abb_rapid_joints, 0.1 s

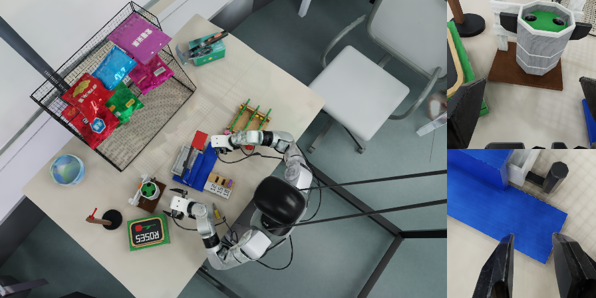R joints -48 -43 24 -7 42 73 14, 341 -106 46, 47 36 -81, 66 -75 5, 31. L joints -25 37 -12 -23 -67 33 65, 356 196 104, 86 29 -42, 35 -93 8, 80. Camera 93 189 1331, 17 -23 -96, -80 -60 0
T_ROB_R: MoveAbsJ [-47.6,-42.7,23.7,-7.2,41.8,73.1,14.1], vmax, fine, tool0;
T_ROB_R: g_MoveTo 31.0;
T_ROB_L: MoveAbsJ [-25.1,37.4,-11.8,-23.2,-67.4,33.4,64.5], vmax, fine, tool0;
T_ROB_L: g_MoveTo 80.4;

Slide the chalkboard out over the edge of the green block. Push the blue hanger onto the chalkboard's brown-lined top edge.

T_ROB_R: MoveAbsJ [-37.1,-47.7,17.6,-27.0,45.9,77.2,8.4], vmax, fine, tool0;
T_ROB_R: g_MoveTo 32.1;
T_ROB_L: MoveAbsJ [-19.5,35.6,-8.2,-31.6,-69.4,30.6,71.2], vmax, fine, tool0;
T_ROB_L: g_MoveTo 80.6;
